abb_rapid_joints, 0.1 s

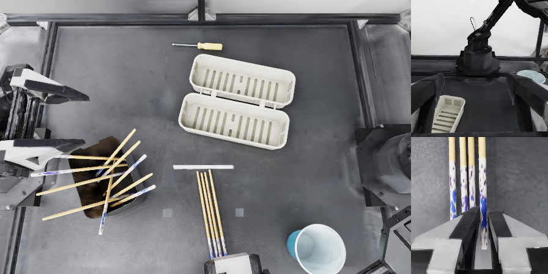R joints 39 42 -13 -29 79 129, -207 -53 27, 51 9 -86, 18 -98 1, 5. L joints 0 -54 66 0 -15 -1, 7 168 334, 2 -100 4, -100 -2 2, 57. Camera -123 -4 691, 28 0 -96, 0 -100 0
T_ROB_R: MoveAbsJ [38.9,41.5,-12.7,-28.6,79.2,128.5], vmax, fine, tool0;
T_ROB_R: g_MoveTo 5.0;
T_ROB_L: MoveAbsJ [0.3,-54.0,66.4,0.5,-15.1,-1.2], vmax, fine, tool0;
T_ROB_L: g_MoveTo 56.8;

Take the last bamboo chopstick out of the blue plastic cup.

T_ROB_R: MoveAbsJ [38.0,41.0,-11.8,-29.0,78.3,128.1], vmax, fine, tool0;
T_ROB_R: g_MoveTo 0.0;
T_ROB_L: MoveAbsJ [-1.4,-53.7,64.7,-0.4,-9.6,1.1], vmax, fine, tool0;
